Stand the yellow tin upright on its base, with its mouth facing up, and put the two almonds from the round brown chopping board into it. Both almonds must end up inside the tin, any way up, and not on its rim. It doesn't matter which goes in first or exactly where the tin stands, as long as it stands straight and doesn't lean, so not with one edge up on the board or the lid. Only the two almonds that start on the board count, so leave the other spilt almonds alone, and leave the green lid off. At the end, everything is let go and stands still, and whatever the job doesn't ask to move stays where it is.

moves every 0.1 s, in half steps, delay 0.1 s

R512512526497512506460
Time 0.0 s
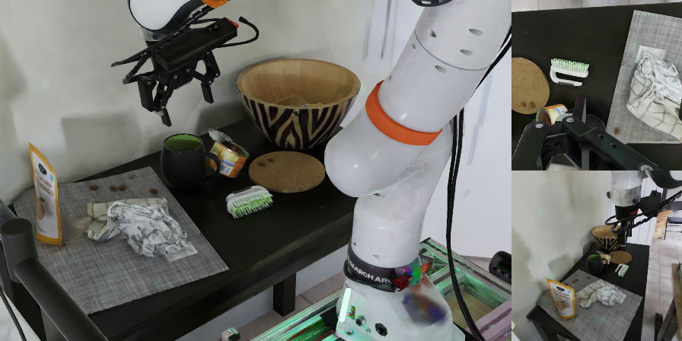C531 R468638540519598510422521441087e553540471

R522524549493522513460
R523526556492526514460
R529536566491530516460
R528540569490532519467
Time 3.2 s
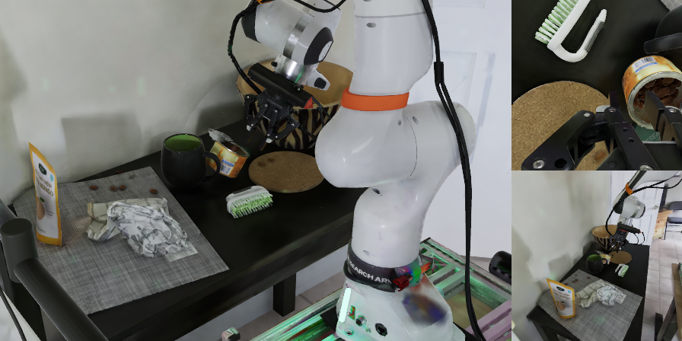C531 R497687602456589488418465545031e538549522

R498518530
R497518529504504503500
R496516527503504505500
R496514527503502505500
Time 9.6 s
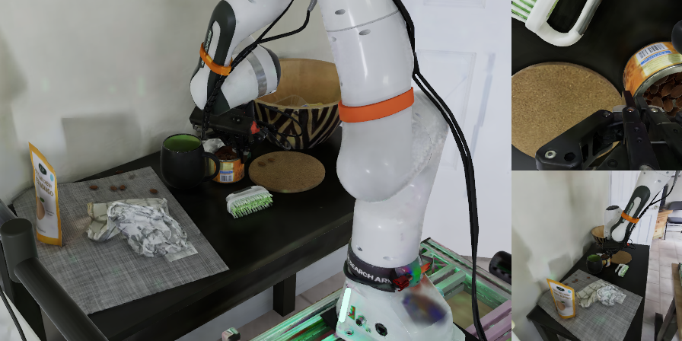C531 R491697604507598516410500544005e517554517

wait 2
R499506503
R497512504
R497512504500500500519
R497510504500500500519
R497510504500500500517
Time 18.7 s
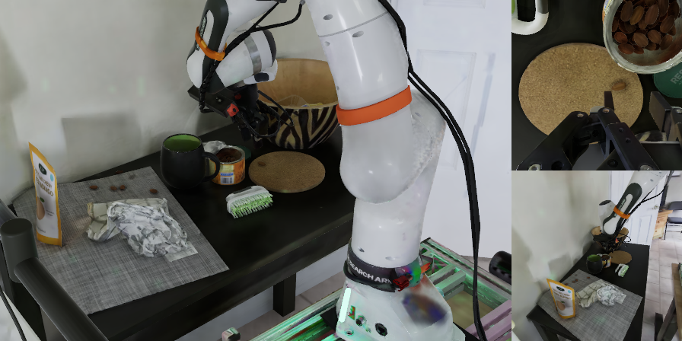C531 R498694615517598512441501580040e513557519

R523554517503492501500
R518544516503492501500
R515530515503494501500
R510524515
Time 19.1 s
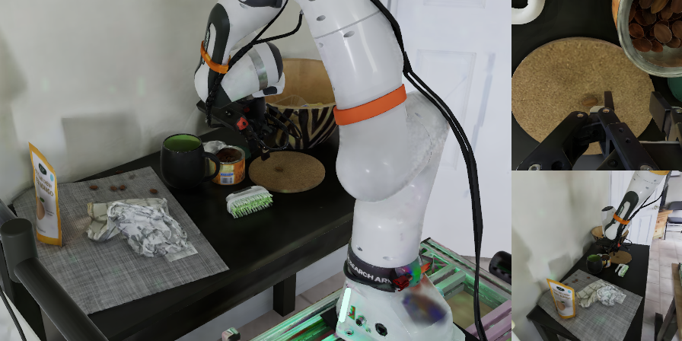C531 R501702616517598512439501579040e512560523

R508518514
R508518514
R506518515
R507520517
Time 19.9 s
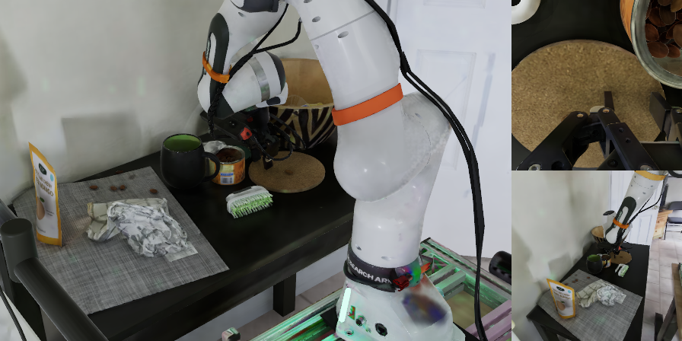C531 R503706616517598512439501579040e511563525

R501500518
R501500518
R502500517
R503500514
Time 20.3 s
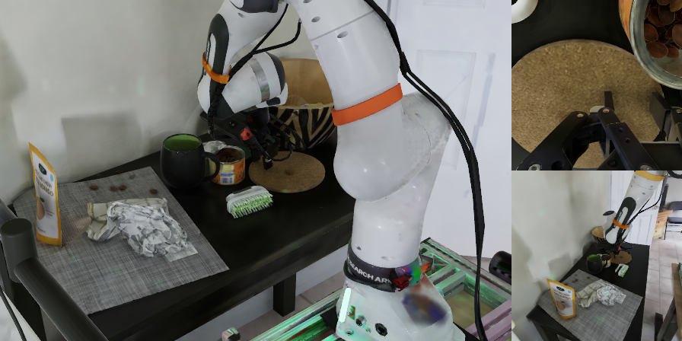C531 R503706617516598513438500579040e510563526

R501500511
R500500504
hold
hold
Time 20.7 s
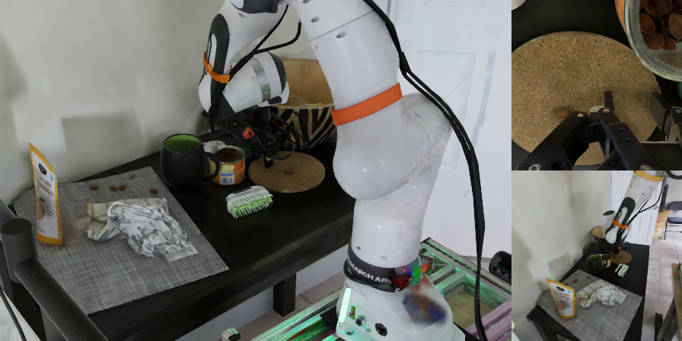C531 R503706618516598513437500578040e511563526

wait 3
R498482496
R494464494
R518452479496492502500
R542444459492482507500
R564442442488476507500
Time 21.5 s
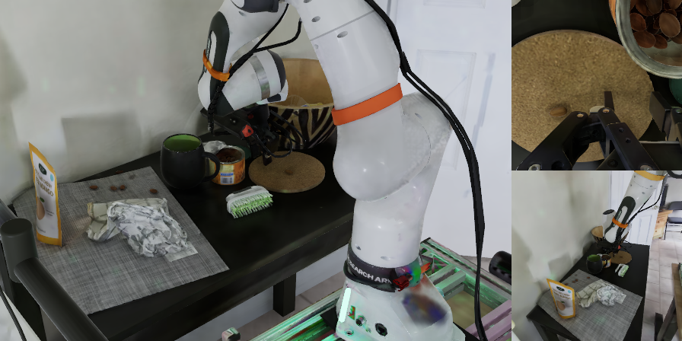C531 R504703618514598514434499575040e514561525

R575464432487474509500
R568484433489478508500
R553502439491480509500
R539510447493484508500
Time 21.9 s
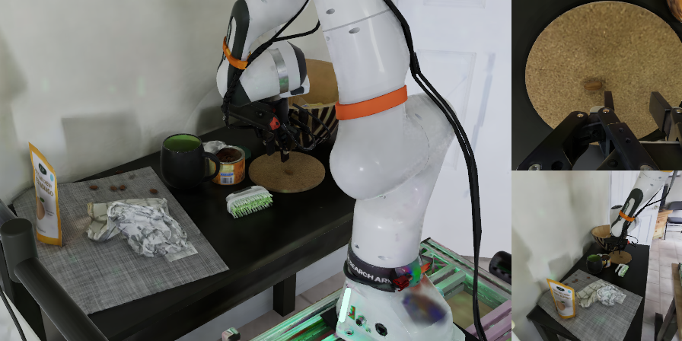C531 R515702613510599510426501567040e521557525

R528510455495486507500
R518504465497490506500
R508502473498494505500
R502502478
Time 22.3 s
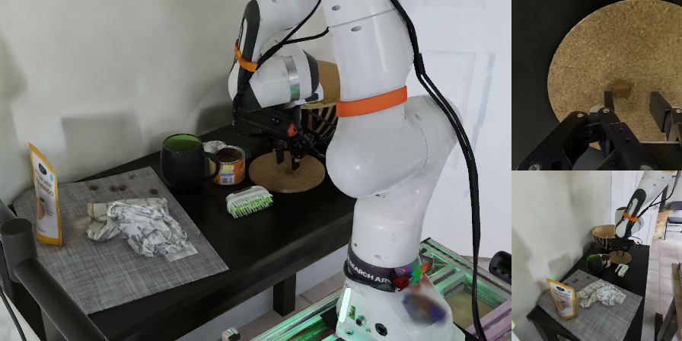C531 R518704610508599509423501564040e523556526

R500506479
R501510481
R503514485
R505516488
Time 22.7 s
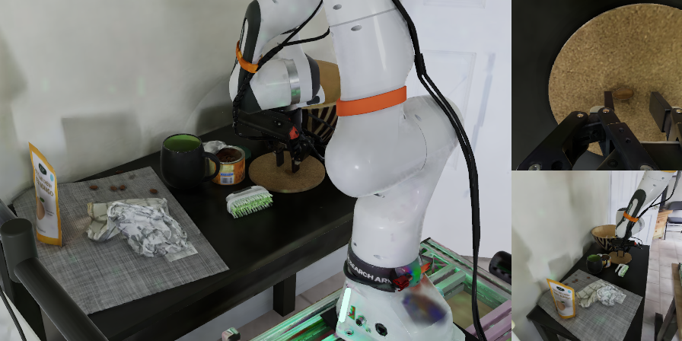C531 R517705609507599509423500563040e524556527

R505514488
R505510488
R503504489
R503502489
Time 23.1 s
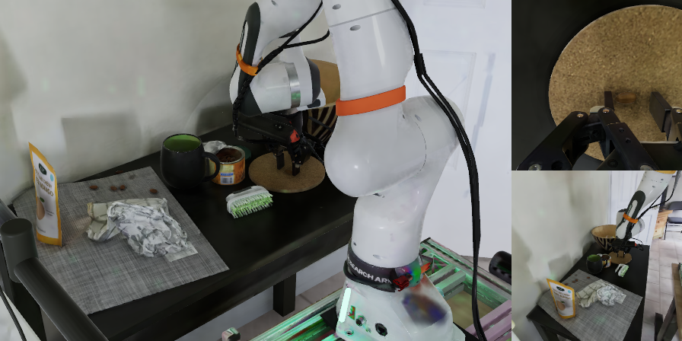C531 R518707609507599509422500563040e524557528

R504500491
R504500491
R502500492
R502498495
R498498496
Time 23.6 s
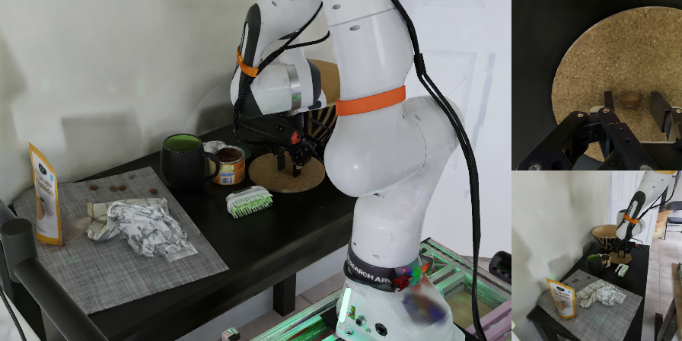C531 R518708608507599509422500563040e524557528

R498496496
R498496496
R498498496
R498498496
R499498498
R499498498
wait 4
R501498502500500500460
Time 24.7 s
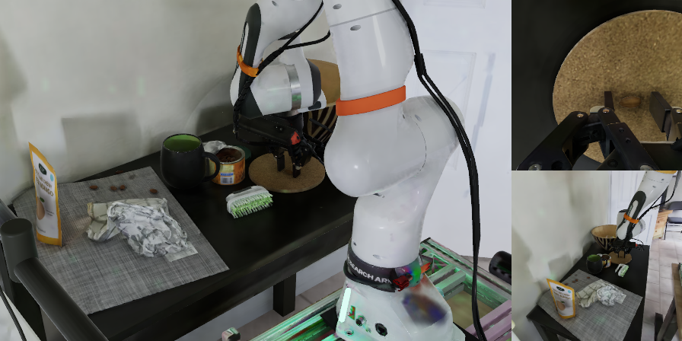C531 R518707608507599509422500563038e524557527

R501498502498500501460
R500500500497500499463
R500500500497500499473
R499502498497500499480
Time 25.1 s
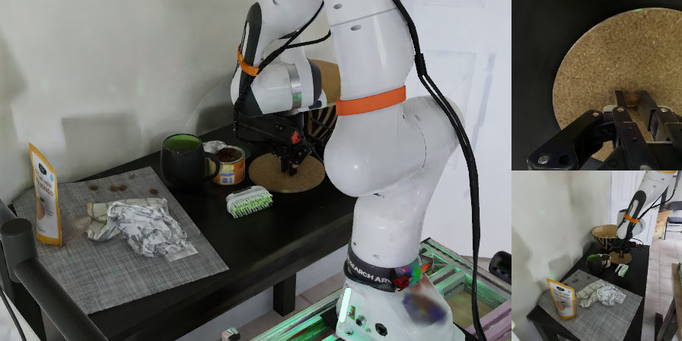C531 R518707608506599509423499563019e524557527

R499502498497500499480
R499502498497500499480
hold
hold
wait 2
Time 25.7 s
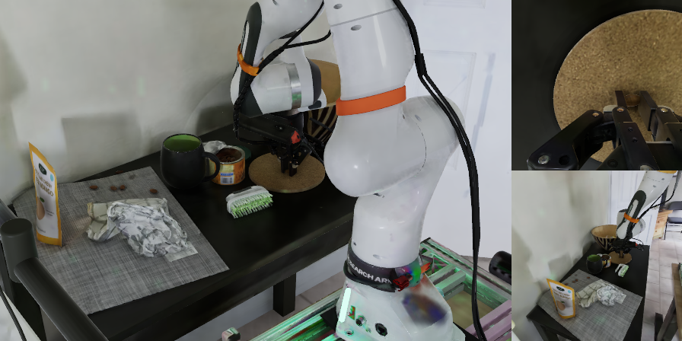C531 R518707608506599508423500563019e524557527

hold
hold
R501482502
R498464501
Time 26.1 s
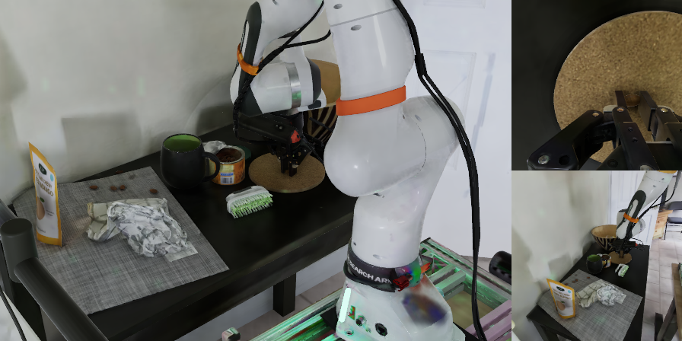C531 R518707607506600507423500563019e525555526

R474424498500502500490
R452388496499504503490
R427390496497506504490
R416408496497508506490
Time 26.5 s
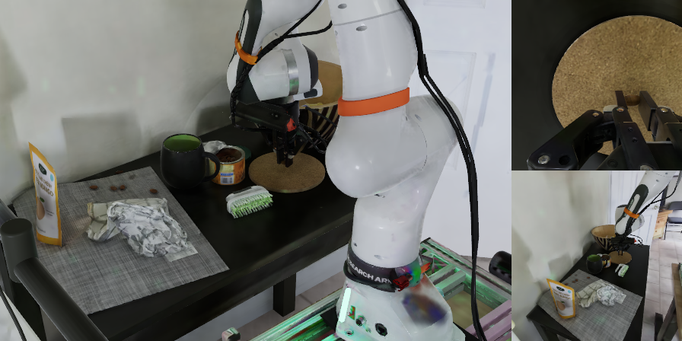C531 R512696608505600505423500563019e526553522

R415432498497508504490
R439460501498508501490
R434480504497508499490
R426490506497508499490
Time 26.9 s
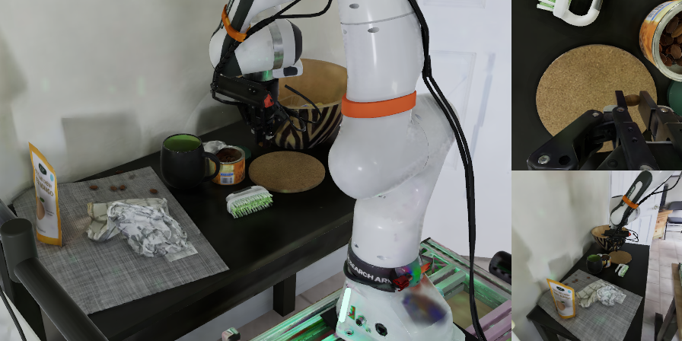C531 R500687607502600503424499565019e527549517

R412494509498508501490
R424500511498508501490
R426524515498508501490
R427546517497510499490
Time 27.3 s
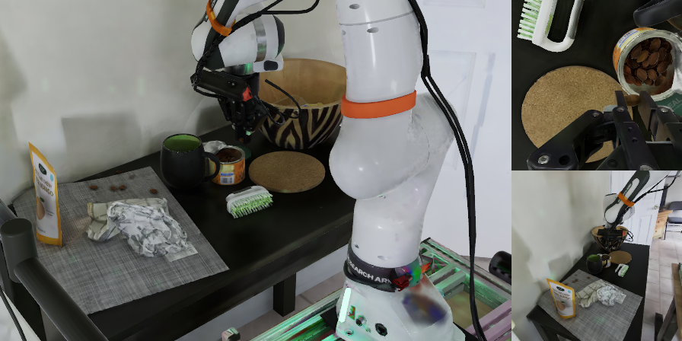C531 R489685606500600501424499566019e524551517

R439550517497510499490
R458556516499508498490
R477556517501506497490
R491544516501506497490
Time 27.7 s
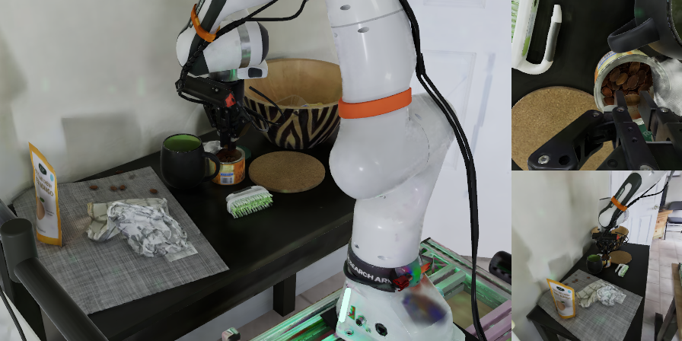C531 R482692606500600498425501567019e520554521

R493534517504506498490
R493520517504506500514
R493514517505506502512
R493508517505504502512
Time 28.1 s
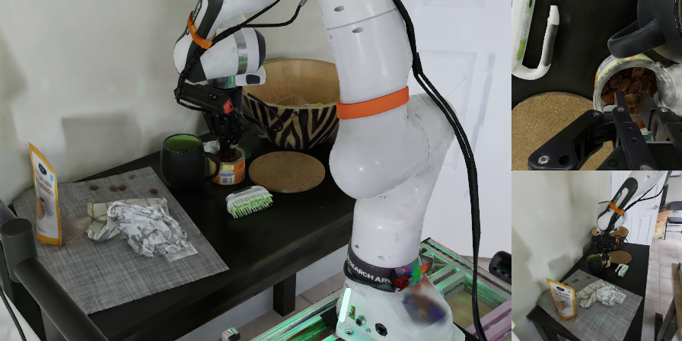C531 R482694606500600497426502567029e518556522

R493508517505504502500
R495486516506504499500
R494464515504504500500
R496426514504504500500
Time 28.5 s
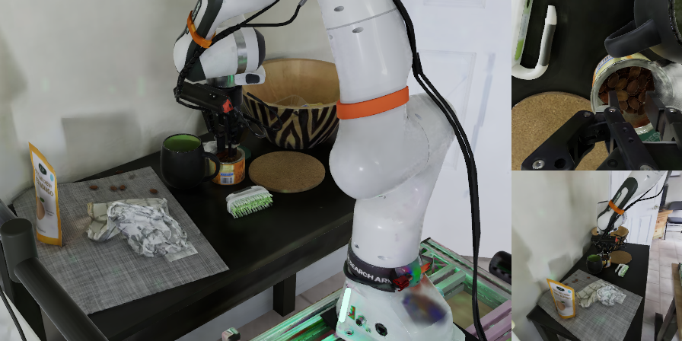C531 R481692608499600498426501567031e520555521

R502390508504504498500
R506370503504504498540
R507366501504504498540
R507406496504506498540
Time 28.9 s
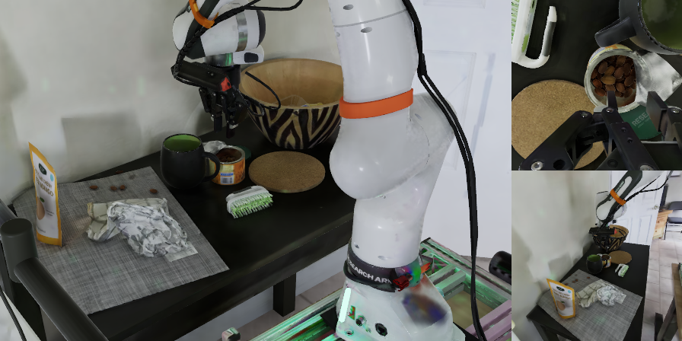C531 R480677609498600498426500567044e523551517

R507448496504506495540
R508484498503504494534
R508504498503504494525
R509510500503504494516
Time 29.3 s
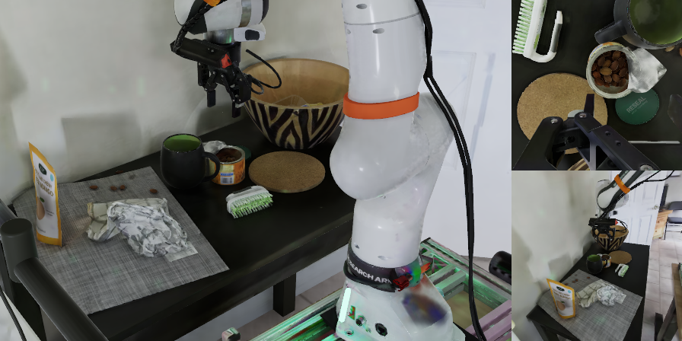C531 R480669608498600498426499567082e527548514

R510510501503504494506
R507508501504504495500
R504506503
R500504504
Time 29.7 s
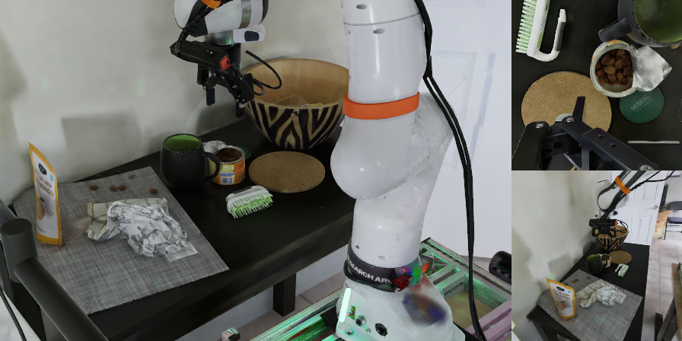C531 R481670608500600499427501568089e527548513

R498502505
R499502507
R498502505
R499502503
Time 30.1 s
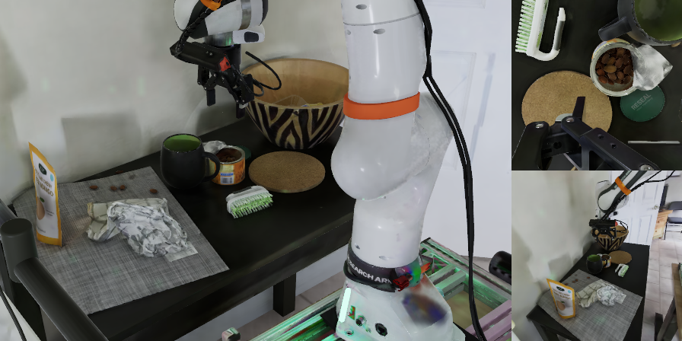C531 R481670608500600500427500569089e527548513

hold
hold
hold
hold
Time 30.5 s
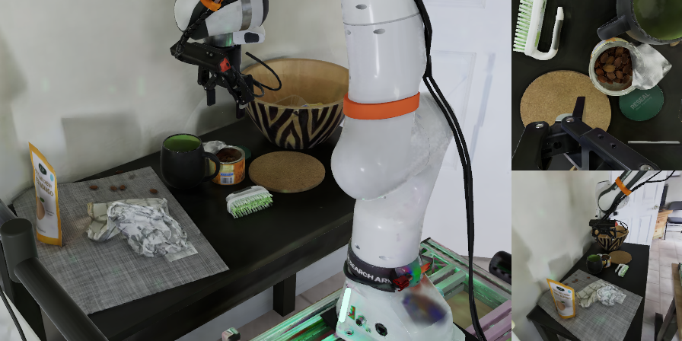C531 R481670608500600501427500569089e527548513

hold
hold
hold
hold
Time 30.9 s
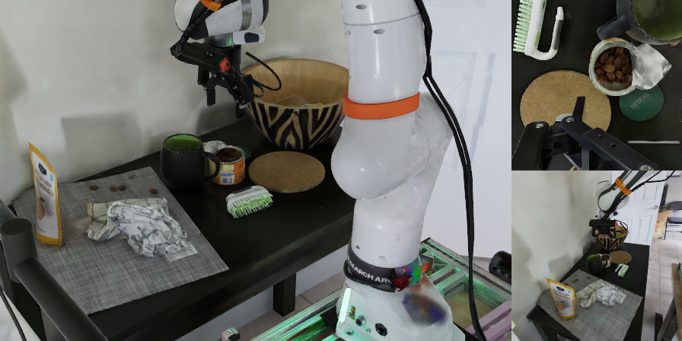C531 R481670608500600501427500569089e527548513

hold
hold
hold
hold
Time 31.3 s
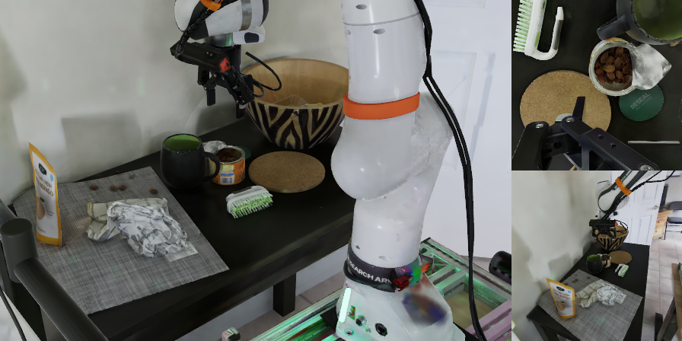C531 R481670608500600501427500569089e527548513

hold
hold
hold
hold
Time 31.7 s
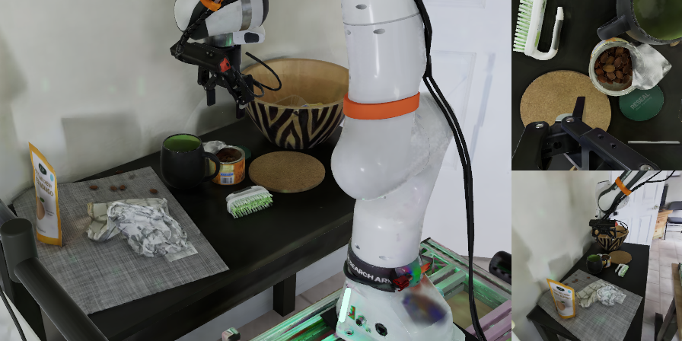C531 R481670608500600501427500569089e527548513

done
